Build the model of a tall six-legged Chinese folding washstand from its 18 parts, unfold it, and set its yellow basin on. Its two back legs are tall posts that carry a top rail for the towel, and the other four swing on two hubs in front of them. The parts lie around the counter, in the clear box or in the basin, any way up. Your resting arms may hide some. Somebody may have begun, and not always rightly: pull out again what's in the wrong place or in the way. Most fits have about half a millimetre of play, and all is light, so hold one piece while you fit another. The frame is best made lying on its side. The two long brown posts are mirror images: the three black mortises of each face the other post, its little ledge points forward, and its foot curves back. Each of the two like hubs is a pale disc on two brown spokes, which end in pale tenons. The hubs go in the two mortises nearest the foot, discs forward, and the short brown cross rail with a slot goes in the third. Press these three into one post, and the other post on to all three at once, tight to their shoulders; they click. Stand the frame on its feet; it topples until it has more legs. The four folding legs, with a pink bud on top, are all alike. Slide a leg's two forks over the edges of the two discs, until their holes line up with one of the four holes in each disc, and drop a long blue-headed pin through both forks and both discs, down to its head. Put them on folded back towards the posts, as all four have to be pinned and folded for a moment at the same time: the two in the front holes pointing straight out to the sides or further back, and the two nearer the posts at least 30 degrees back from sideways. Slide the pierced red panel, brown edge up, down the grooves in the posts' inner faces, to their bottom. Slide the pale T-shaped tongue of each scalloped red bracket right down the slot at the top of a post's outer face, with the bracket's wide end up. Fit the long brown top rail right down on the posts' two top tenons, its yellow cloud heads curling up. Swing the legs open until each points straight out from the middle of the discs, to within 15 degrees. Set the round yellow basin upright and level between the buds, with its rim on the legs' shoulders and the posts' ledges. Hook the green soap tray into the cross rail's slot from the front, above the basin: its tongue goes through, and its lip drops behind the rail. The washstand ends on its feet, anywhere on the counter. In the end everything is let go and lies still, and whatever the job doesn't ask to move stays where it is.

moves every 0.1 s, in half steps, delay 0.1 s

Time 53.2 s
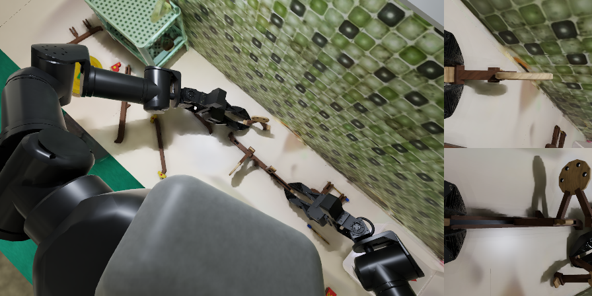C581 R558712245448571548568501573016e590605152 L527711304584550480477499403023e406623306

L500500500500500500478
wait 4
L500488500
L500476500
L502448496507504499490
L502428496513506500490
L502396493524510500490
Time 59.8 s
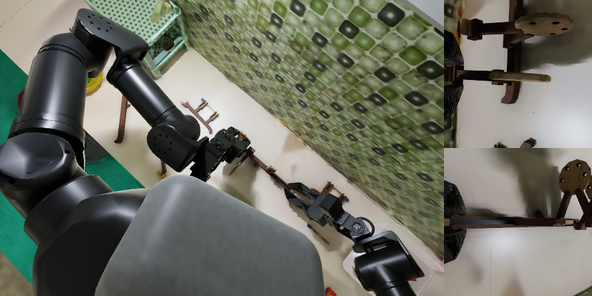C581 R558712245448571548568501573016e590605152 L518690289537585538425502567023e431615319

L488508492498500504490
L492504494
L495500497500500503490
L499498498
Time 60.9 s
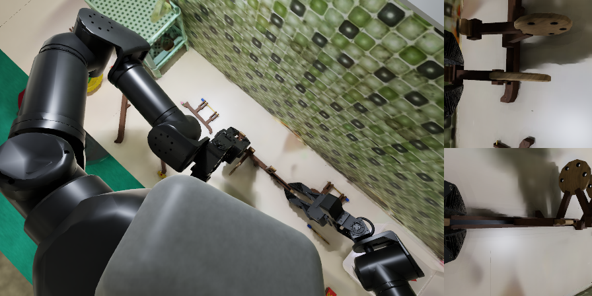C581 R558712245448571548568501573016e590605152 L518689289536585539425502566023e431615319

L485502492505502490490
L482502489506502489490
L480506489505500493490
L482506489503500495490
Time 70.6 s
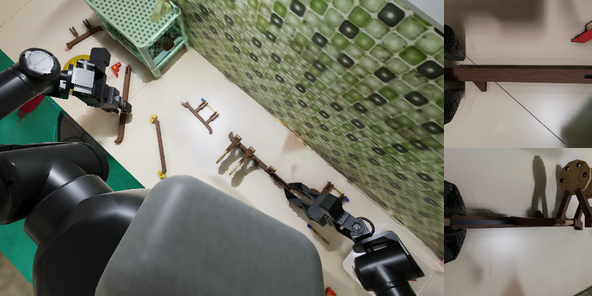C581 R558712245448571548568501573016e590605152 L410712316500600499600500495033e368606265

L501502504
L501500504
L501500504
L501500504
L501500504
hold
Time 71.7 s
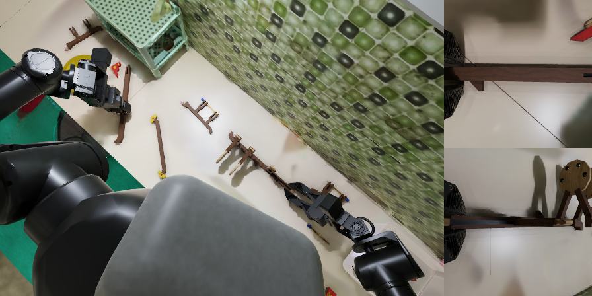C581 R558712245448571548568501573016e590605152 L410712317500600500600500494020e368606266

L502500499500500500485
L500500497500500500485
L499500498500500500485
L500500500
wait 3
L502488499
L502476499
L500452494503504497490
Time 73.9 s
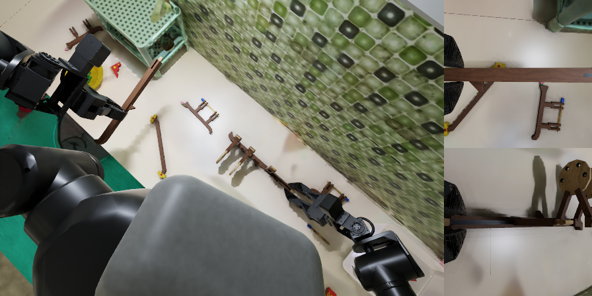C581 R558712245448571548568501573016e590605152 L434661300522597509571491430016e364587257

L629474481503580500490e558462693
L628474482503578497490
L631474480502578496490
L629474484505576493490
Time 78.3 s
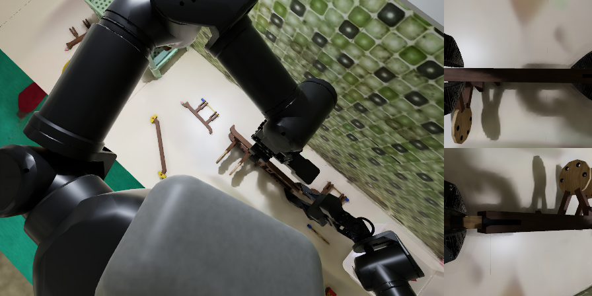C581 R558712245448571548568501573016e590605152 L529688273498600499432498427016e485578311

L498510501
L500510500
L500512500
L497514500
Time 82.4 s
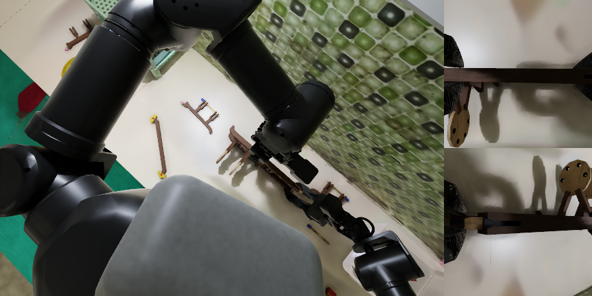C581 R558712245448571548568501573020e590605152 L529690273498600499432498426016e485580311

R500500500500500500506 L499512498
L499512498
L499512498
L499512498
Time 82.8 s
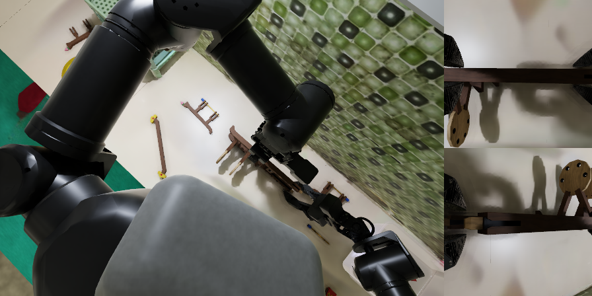C581 R558712245448571548568501573028e590605152 L529690273498600499432498426016e485580311

L499512498
L499512498
L499512498
L499512498
L499512498
L499512498
L499512498
L499512498
L499512498
L499512498
L499512498
L499512498
L499512498
L499512498
R503494495 L499512498
R509488489 L499512498
R518476484 L499512498
R523468483 L499512498
R522462486503508500500 L499506498
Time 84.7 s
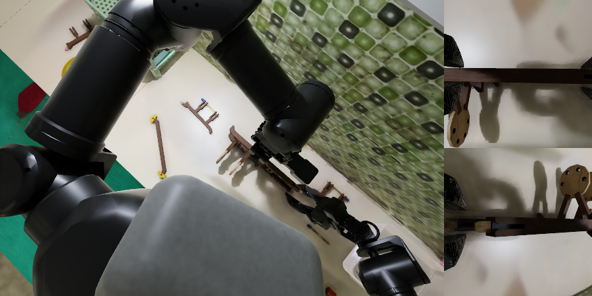C581 R560709242448571547568502573028e590603149 L529690273498600499432498426016e485580311

R518460490504512502500 L499498498
R506462498508522506525 L500478503499498496490
R498464510509530508525 L504458507498494491490
R479472518513534512540 L511430519494488481490
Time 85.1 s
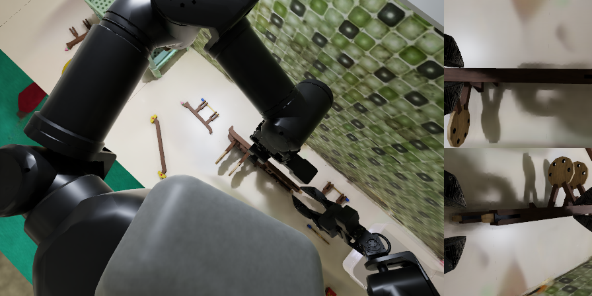C581 R563701242452567557577500564040e588599142 L528688273499600499433498426016e482578313

R468476527517536514530 L518414524492484472490
R453488538522534516537 L516400534487476464490
R445496550526530517525 L519394537483474456490
R436508558526522515515 L517408538478480456490
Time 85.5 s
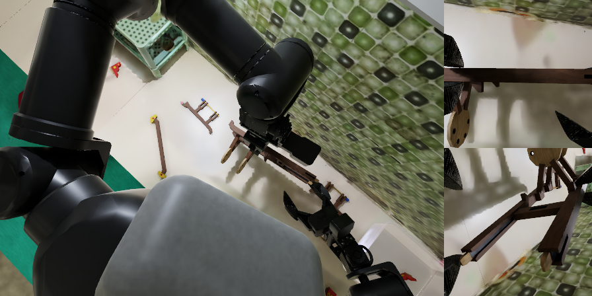C581 R558696250464553577591499543082e586601140 L531672278519598492444504417016e464573321

R440518559525520510506 L516422531473486457490
R450514549521512509500 L511452519467496462490
R461514534515508505500 L510476512467504465490
R484510519507506502500 L505498509466508466490
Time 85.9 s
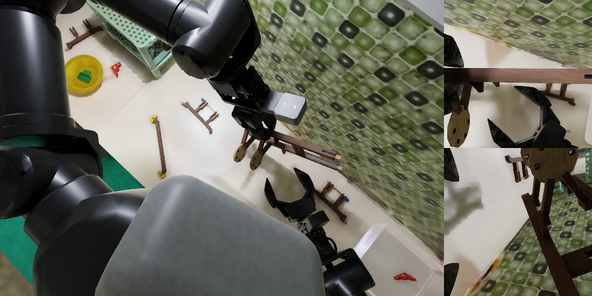C581 R547697262471536589595500531093e585613148 L535658283547584475450502413016e435577327

R491506505 L505506506464510468490
L501518507464510468490
L505518512467510465490
L496532514468506466490
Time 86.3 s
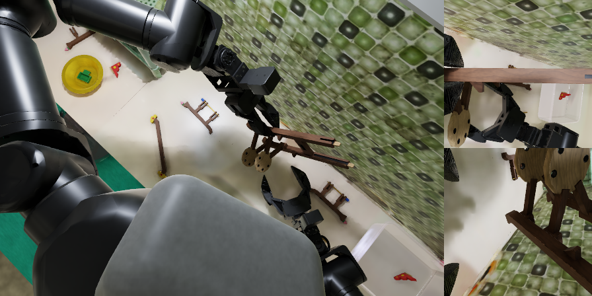C581 R546698263472534590596500529093e585616150 L538657283564560451442496419016e418588324

L495540515471502464490
L486556517474496464490
L483566514476494466490
L479572510477496467490
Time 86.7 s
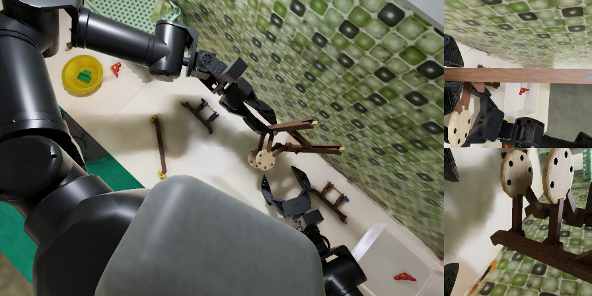C581 R546698263473534590596500529093e585616150 L538663286576529442440497420016e415601321

L481572509480496467490
L488568508485496476490
L493560504490496482490
L500536503495498488490
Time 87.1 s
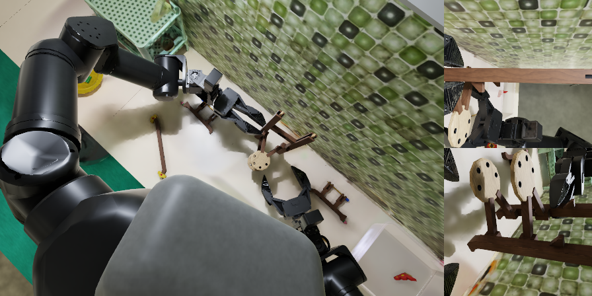C581 R546698263472534590596500529093e585616150 L534676288581504441441499419016e423618317

L501528502
L504508505
L505498503
L503494500
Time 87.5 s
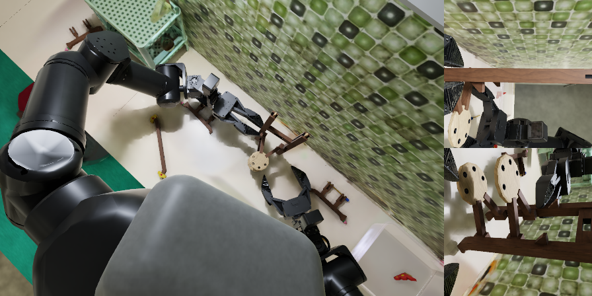C581 R546698263472534590596500529093e585616150 L534681288581501442442499419016e427624313

L503494500
L501494502
L501494502
L503494500
L503494500
L503494500
L503494500
L503494500
L501496502
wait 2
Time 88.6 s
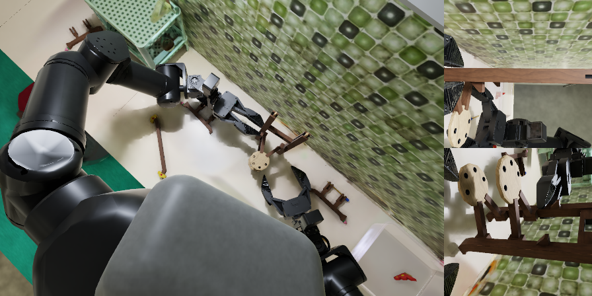C581 R546698263472534590596500529093e585616150 L534680288581501442442500419016e427624313

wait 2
L500504500
L500508500
L500512500
L500514500
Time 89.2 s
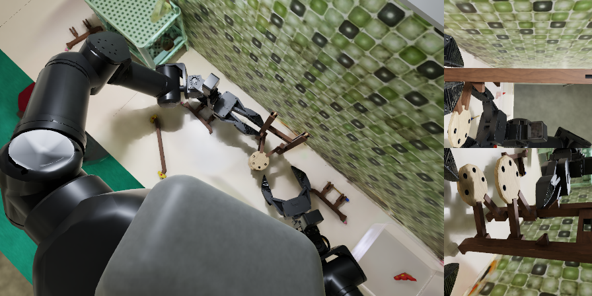C581 R546698263472534590596500529093e585616150 L534681288581501442442500419016e427625313

L500514500500498500490
L500512500
L499508498
L502506499
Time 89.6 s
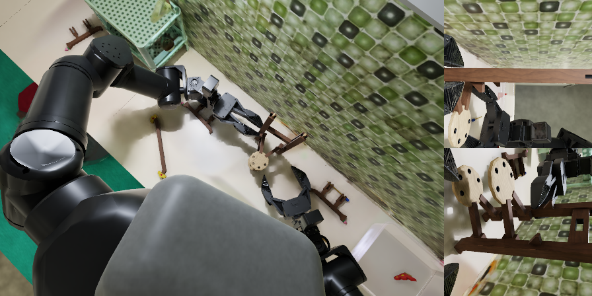C581 R546698263472534590596500529093e585616150 L534683289582501442442500418016e428626312

hold
hold
hold
hold
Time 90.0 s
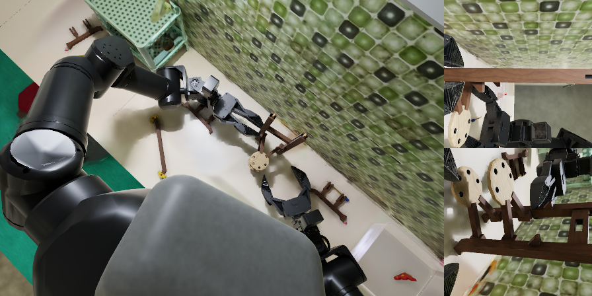C581 R546698263472534590596500529093e585615149 L534683288582500442442501418016e429627312

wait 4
R503480492499498496500
R507460483499498490500
R517442459498494476482
R525440437494490466482
R541452409492484451476
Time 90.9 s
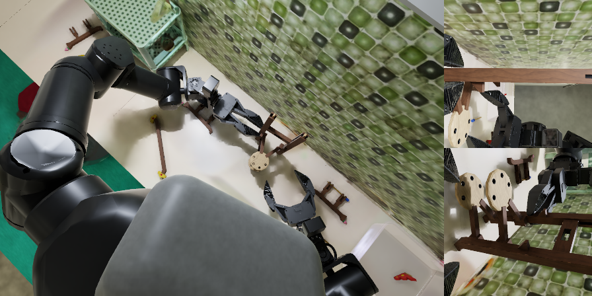C581 R548691256474540588594489533087e585606141 L534683288582500442442501418016e429627312

R545468390490478443484
R553486375488474437483
R552492371486472435488
R555498368483470438483
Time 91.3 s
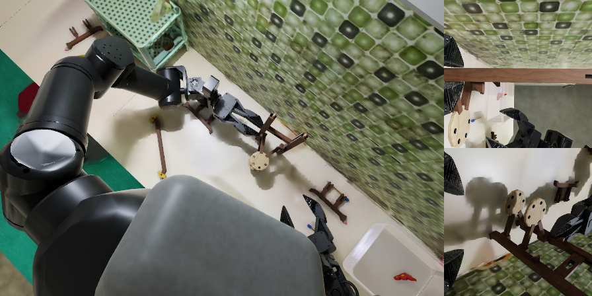C581 R557687233479557579574456551063e578586124 L534683288582500442442501418016e429627312

R554496369483466441488
R555498368482462442483
R554500366477460443488e422438456
R554500366476458444482e423446463
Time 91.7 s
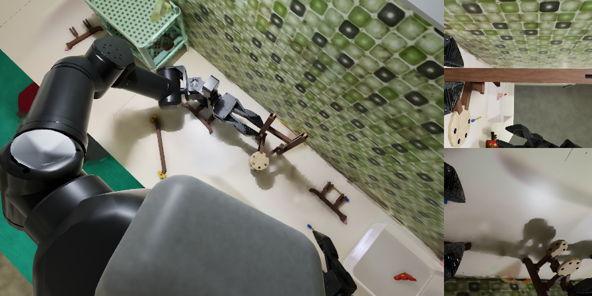C581 R567687205488574566533440573045e564570112 L534683288582500442442501418016e429627312

R556496372478458447487
R558496368475454450490
R558498365474452451495
R557498367472452455500
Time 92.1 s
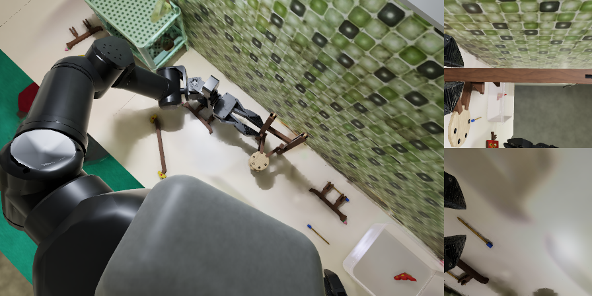C581 R578687178499587549483451586030e551560108 L534683288582500442442501418016e429627312

R553498365469450458500
R551504369469450464500e465480496
R548512374467452468500e476488497
R542532398473460475500
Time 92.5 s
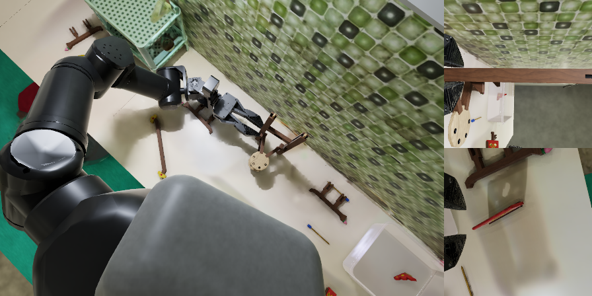C581 R589688150510595530441481579029e544554107 L534683288582500442442501418016e429627312

R527548418479468481500
R512554447487480490500
R502552469492490497500
R501532489496494498500
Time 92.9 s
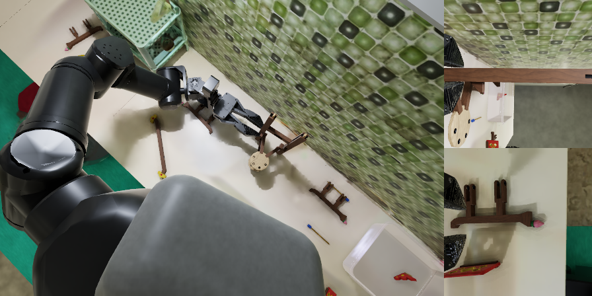C581 R594697136517597520425499566029e547557107 L534683288582500442442501418016e429627312

R499510498
hold
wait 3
R503512503
R504522505
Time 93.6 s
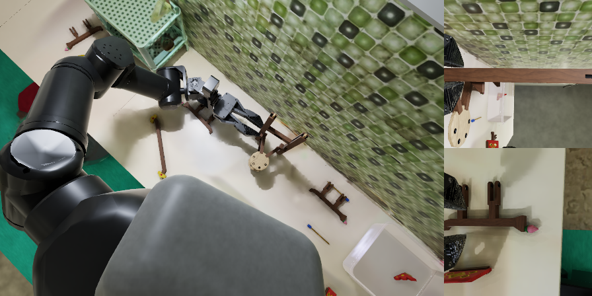C581 R595700135517597519424501565029e549559107 L534683288582500442442501418016e429627312

R504536507
R507544508
R505542509
R504536507
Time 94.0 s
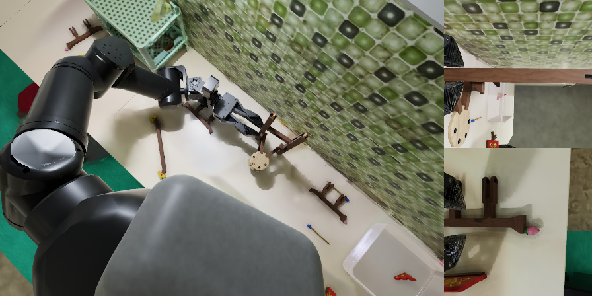C581 R596707137517597519424501565029e553564107 L534683288582500442442501418016e429627312

R504526505
R503518503
R500508500
hold
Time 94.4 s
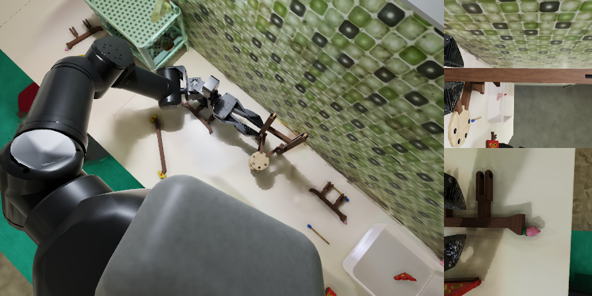C581 R597711137517597519424501565029e557568108 L534683288582500442442501418016e429627312

hold
hold
hold
R500502500503500500471
R500500500503500500471
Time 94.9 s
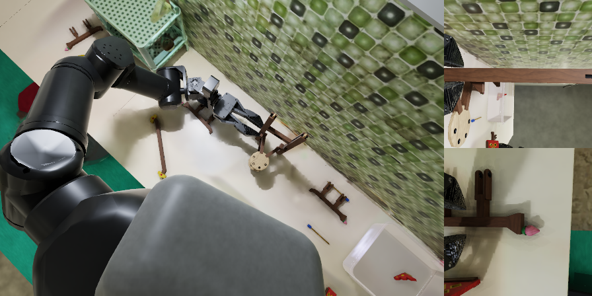C581 R596711138517597519424500565025e557568108 L534683288582500442442501418016e429627312

R500500497500500500479
R500500500500500500489
R500500500500500500489
R500500500500500500489
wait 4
R500488500
R500478500
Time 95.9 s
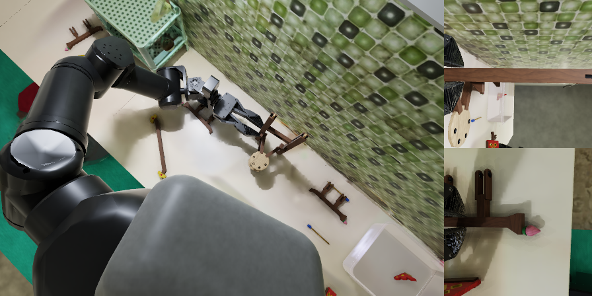C581 R597711137517596520424500565012e556568108 L534683288582500442442501418016e429627312

R498456513504504502490
R493440522507508505490
R490420543514518507490
R486410560519526510490
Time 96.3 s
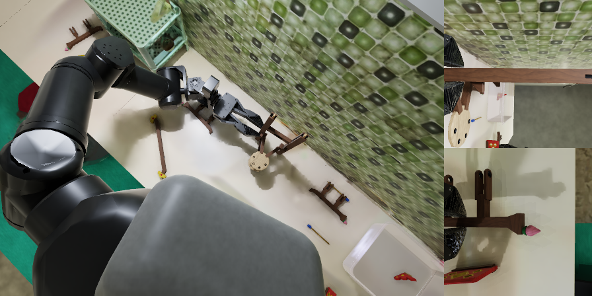C581 R595702140516596522428496569012e551562107 L534683288582500442442501418016e429627312

R482402577523532514490
R479398586526536517490
R480398594527536519490
R480402594527536522490
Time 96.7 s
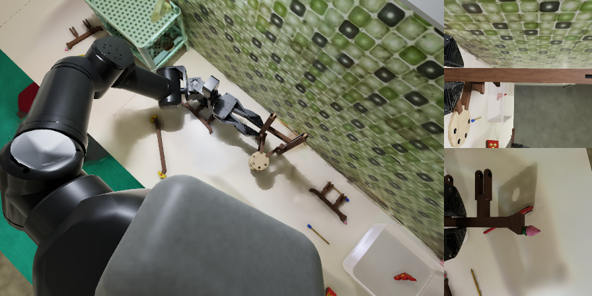C581 R590682156511593535449475582012e541554106 L534683288582500442442501418016e429627312

R480420599527538525490
R475440603529542528490
R468466610530542535490
R465484615530544540490
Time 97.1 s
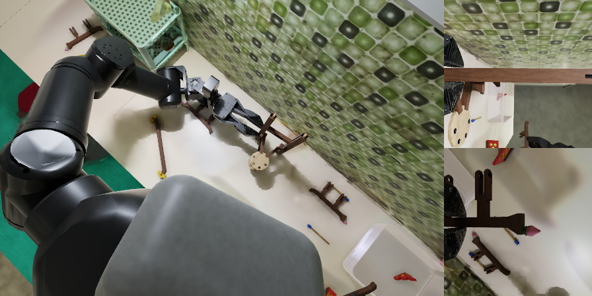C581 R585668177506585552483450585012e539551107 L534683288582500442442501418016e429627312

R460496622531544545490e539546493
R455500623532542549490e542556493
R457500624532540552490
R457500624529538555490
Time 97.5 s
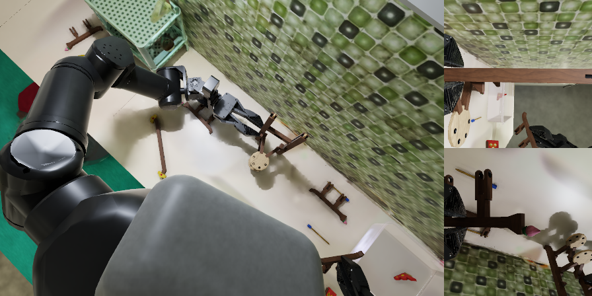C581 R579666202500573569529434570012e547559106 L534683288582500442442501418016e429627312

R454502624527534556490
R454504624527532556490
R456522617524528556490
R459538612524524556490e596594562
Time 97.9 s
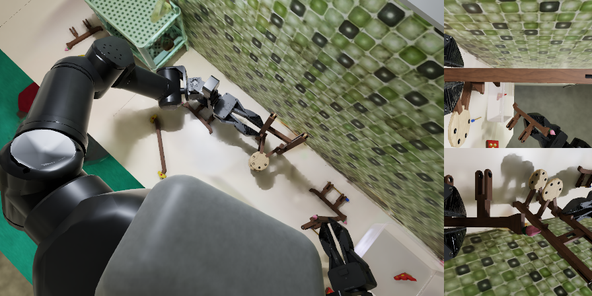C581 R571667227494556583570444544012e562573112 L534683288582500442442501418016e429627312

R465566604520522554490
R469582598518518551490
R466592593515514551490
R465600585513512549490
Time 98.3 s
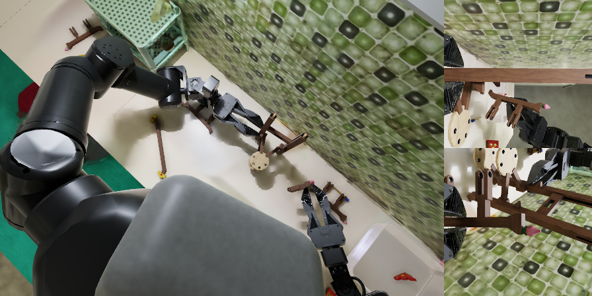C581 R564678249489538592593470523012e582593130 L534683288582500442442501418016e429627312

R465590570511510541490
R465578557507508533490
R473550536503504521490
R477530522502502511490
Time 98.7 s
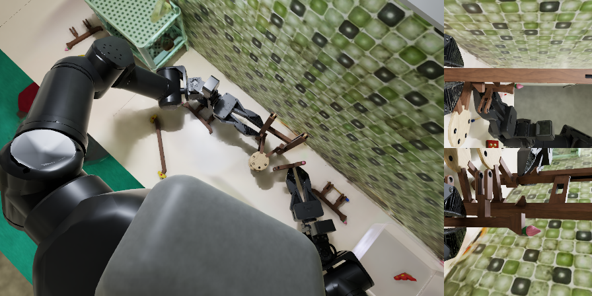C581 R558693264486527595599496515012e587612153 L534683288582500442442501418016e429627312

R489512509
R494506502
hold
hold
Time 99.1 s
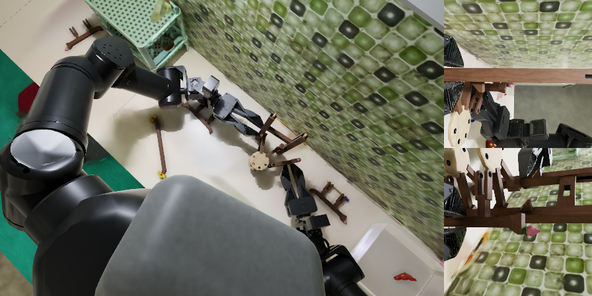C581 R556695266486526596599499515012e586616156 L534683288582500442442500418016e429627312

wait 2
R499500498
R496502495499502498490
R493502492
R491502492497500500490
R495504494
hold
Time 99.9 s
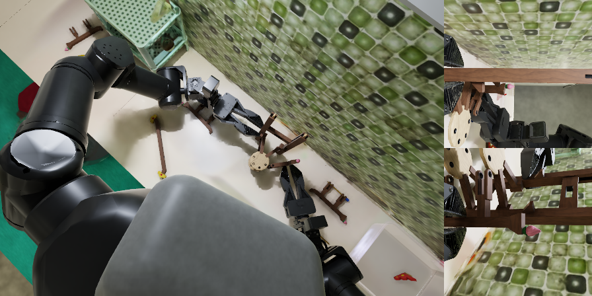C581 R555696265488527595599499513012e586616155 L534683288582500442442500418016e429627312

hold
hold
R497498500
R496498501
R491498502
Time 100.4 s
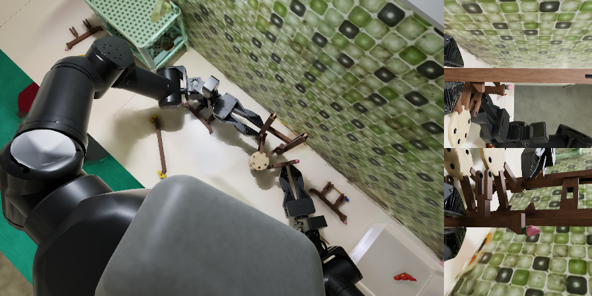C581 R555696264488527595599499513012e586616155 L534683288582500442442500418016e429627312

R487500503
R484500503
R483500504
R481500503
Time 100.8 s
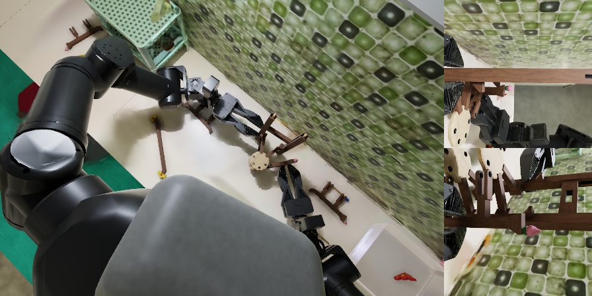C581 R553696265488527595599498513012e586616156 L534683288582500442442500418016e429627312

R480500504
R484500503
R486500502
R492500499
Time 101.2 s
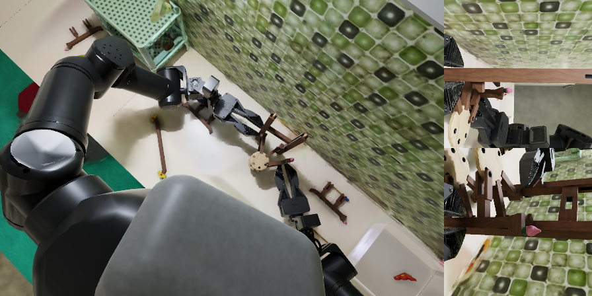C581 R551696266488527595599498513012e586617156 L534683288582500442442500418016e429627312

R493500501
R496500501
R496500501
R496500501
R496500501
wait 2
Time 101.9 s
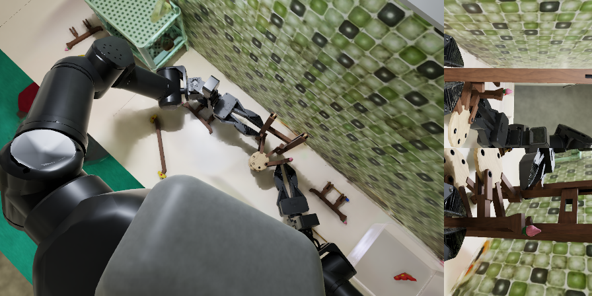C581 R550696266488527595599498513012e586617157 L534683288582500442442500418016e429627312

hold
R499500498499500498520
R500500500499500498520
R503498500500500500517
R504500499500500500508
R504500499
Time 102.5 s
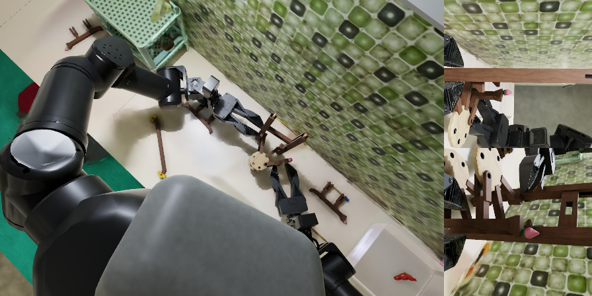C581 R549696266487528595599499514029e586617157 L534683288582500442442500418016e429627312

R506502498
R506502498
R507502499
R504502499
R504500499
R504500499
R504500499
R504500499
R504500499
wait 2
